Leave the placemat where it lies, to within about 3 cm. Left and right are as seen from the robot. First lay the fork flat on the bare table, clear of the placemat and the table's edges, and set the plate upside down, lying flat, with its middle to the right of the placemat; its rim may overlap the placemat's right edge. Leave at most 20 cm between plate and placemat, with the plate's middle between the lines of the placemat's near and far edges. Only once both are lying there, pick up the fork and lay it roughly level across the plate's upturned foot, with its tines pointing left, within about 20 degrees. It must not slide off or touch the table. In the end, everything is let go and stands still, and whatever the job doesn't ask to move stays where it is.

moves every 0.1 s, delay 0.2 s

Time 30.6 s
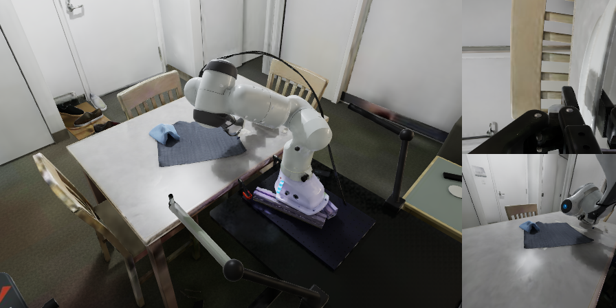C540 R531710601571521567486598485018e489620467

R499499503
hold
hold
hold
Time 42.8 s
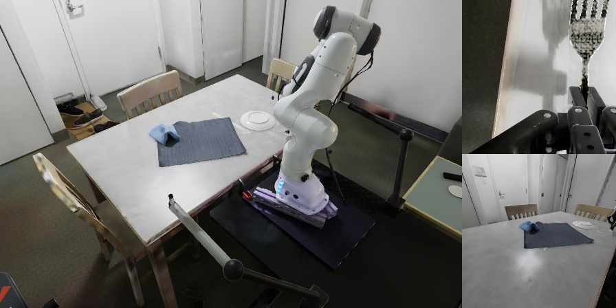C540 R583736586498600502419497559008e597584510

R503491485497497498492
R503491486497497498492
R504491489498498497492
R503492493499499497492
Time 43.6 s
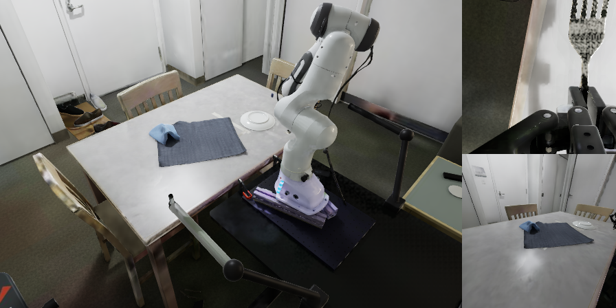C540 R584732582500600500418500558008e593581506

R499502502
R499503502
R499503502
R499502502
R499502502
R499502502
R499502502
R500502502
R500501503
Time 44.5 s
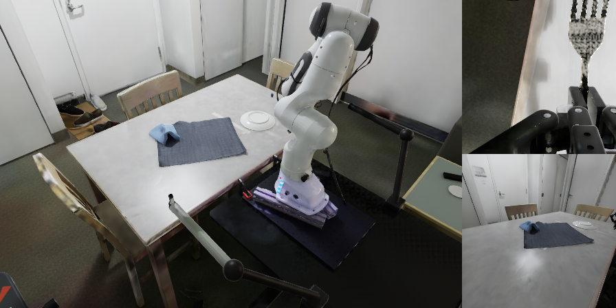C540 R584732581501600500418501557008e592580506

R501501503
R501500503
hold
hold
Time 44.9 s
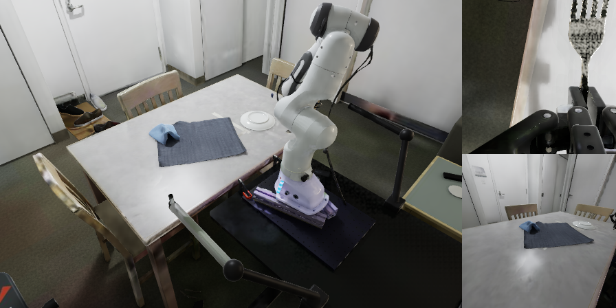C540 R584733582500600500418500558008e593580506

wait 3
R498499503e499500501
R492497511500501500492e495501506
R483494523500503500492e489502512
R471491535499506499492e482504519
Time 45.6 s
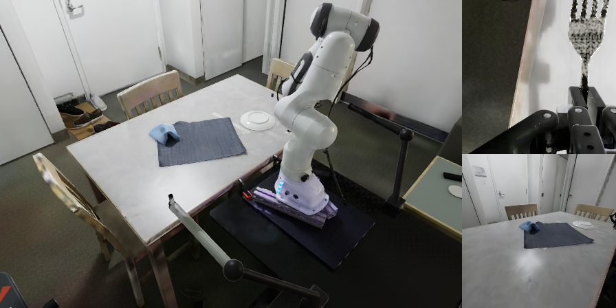C540 R584732582500600500418500558008e592581507

R458487545498508499492e475505525
R446484550498510499492e468506528
R436481551498511499492e464507528
R429480548498511500492e462507526
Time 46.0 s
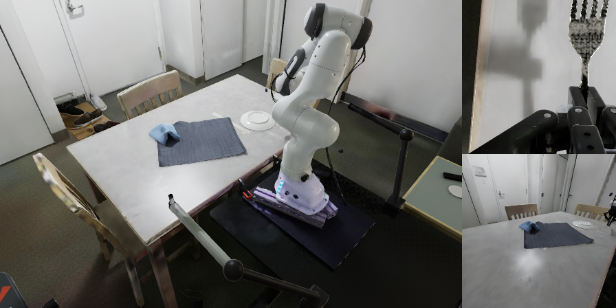C540 R575730592500600501420500561008e587581511

R428481542498511501492e462508523
R432483534497510501492e465508519
R444486525497509501492e472507515
R462491516497507501492e481506511
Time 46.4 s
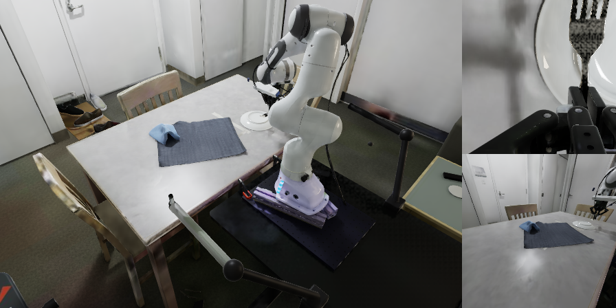C540 R552723607499600501425499567008e576583518

R483497508498506500492e491504507
R497501503498505500492
R504503500498504500492
R504502499498504500492
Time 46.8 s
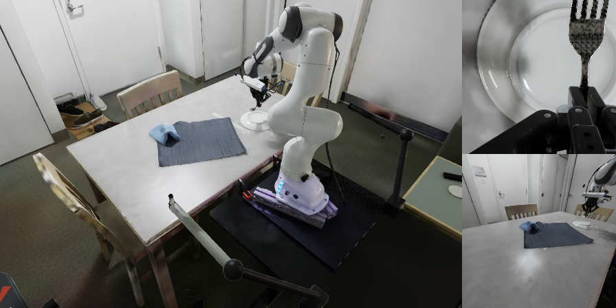C540 R539720612498600500428499569008e569584521

R502501499498504500492
R501500499498503500492
R500500499498503500492
hold
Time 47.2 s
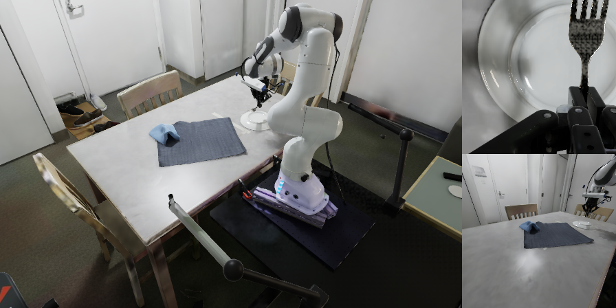C540 R540720612499600499429499570008e569584521

hold
hold
hold
hold
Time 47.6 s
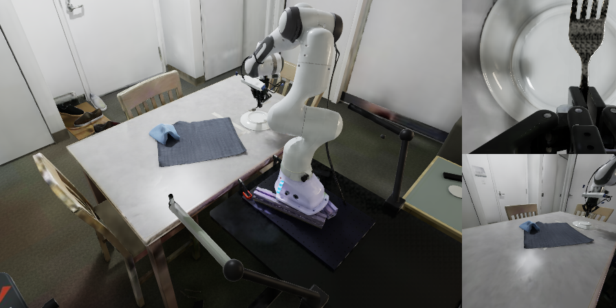C540 R540720612499600498430500572008e569585522

hold
R498510500
R497520500
R497535501
R497545503
R498541506503499500492
R499533508503499500492
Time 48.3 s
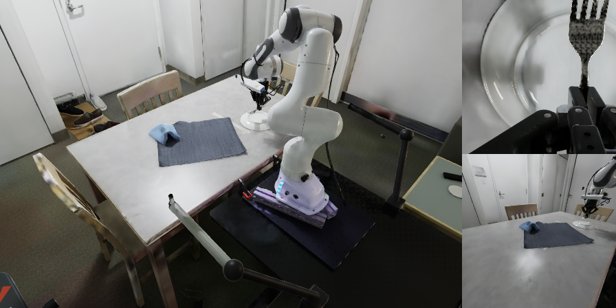C540 R539725610498600496431502572008e570587524

R500524509504499499492
R501513509504499499492
R501506508504499499492
R501503507504498499518
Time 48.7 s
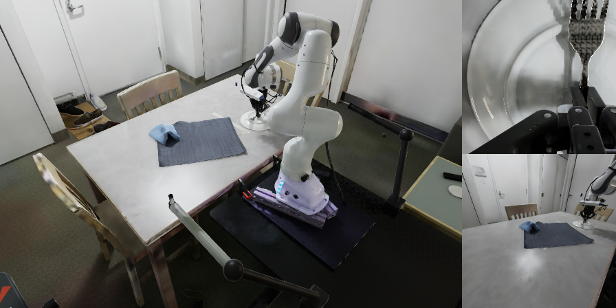C540 R539735610497600495431502573008e570592530

R502503506504498499518
R502503506504498499517
R502503505504499499510
R501503503503499499500
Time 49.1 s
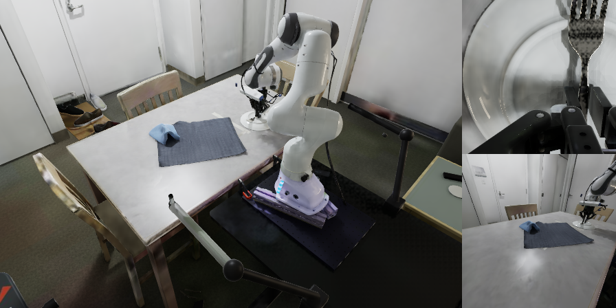C540 R539736611498600495431502572020e570593530

R501502501
hold
hold
R501499498
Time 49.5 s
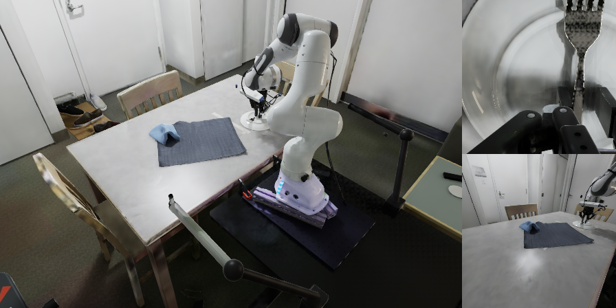C540 R539736612498600498430500572026e570593531

R501499497
R500499497
R500499497
R500489497500500500514
R501478497500500500514
R501461498500500500536
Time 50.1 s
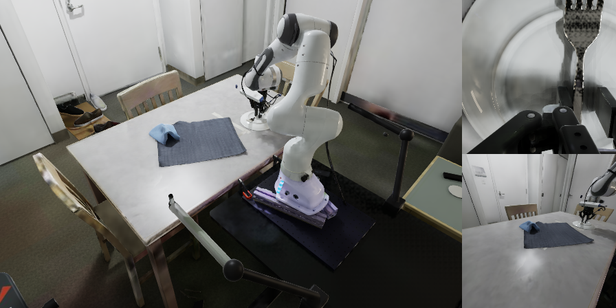C540 R539737613498600499430500572026e570593531

R500446497499500500527
R500437494498500500540
R501433492497499500540
R501450490497498501534
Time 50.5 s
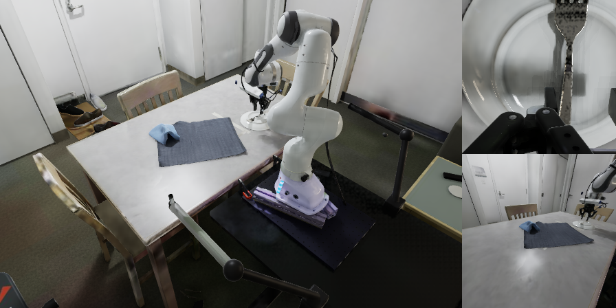C540 R539728614499600501431499573049e569589527

R501470489497498501525
R501487488496497501517
R500496489496497502508
R500498491496497502500
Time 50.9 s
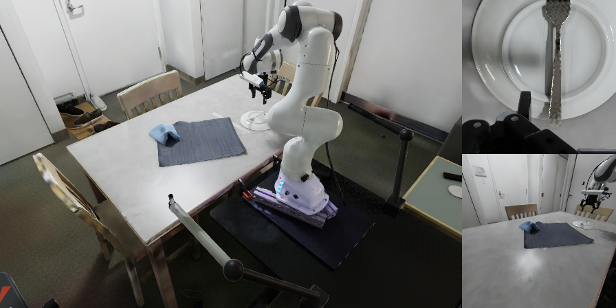C540 R539715614500600502432498573083e568583519

R499496493496497502500
R500495496497498501500
R499495498
R499495501
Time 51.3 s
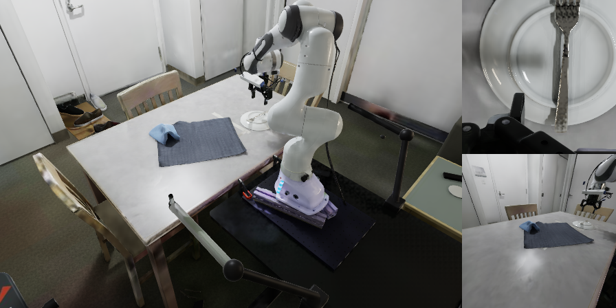C540 R539715612499600500431500572088e568582519

R499497502
R499498502
R500500502
R500501502
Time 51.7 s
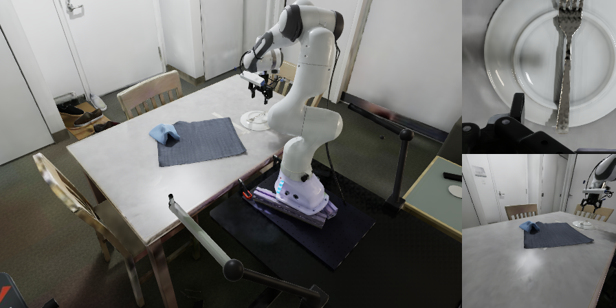C540 R539714611499600498430500572088e569582518

R500501502
R500501501
R500502501
R500502501
R500502501
R500502501
R500502501
R500502501
R500502501
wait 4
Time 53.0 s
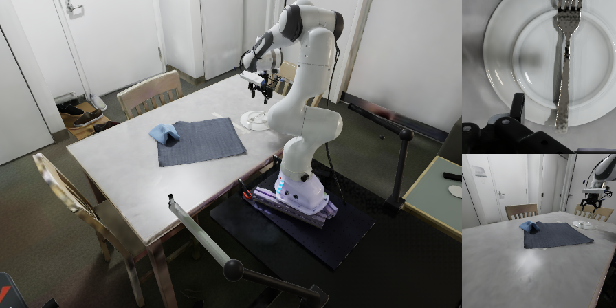C540 R539714612499600498430500572087e569582518

hold
hold
hold
hold
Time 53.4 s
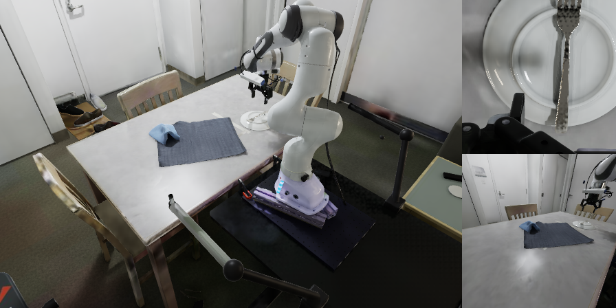C540 R539714612499600498430500572087e569582518

done
